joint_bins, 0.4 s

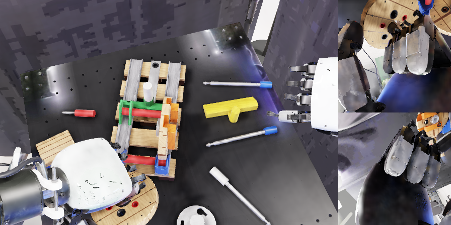R joints -32 -29 51 -66 43 -28, 389 -207 160, 1 25 -97, -42 -88 -23, 27, tips 33 96 71, 33 43 77, 25 75 6, 39 75 -6, 52 74 -22. L joints 25 -50 58 106 -33 -25, 358 119 92, -35 -14 -93, 49 -87 -5, 41, tips 23 -101 70, 21 -35 73, 23 -72 9, 39 -70 -3, 56 -67 -12. Camera 171 74 698, 47 -14 -87, -29 -96 0

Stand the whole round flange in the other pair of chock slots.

128 128 128 128 128 128 68 128 128 128 128 128 128 128 128 128 128 128 128 128 128 128 98 115 155 173 112 27 0 128 128 128 128 128 128 128 128 128 128 128 128 128 128 128
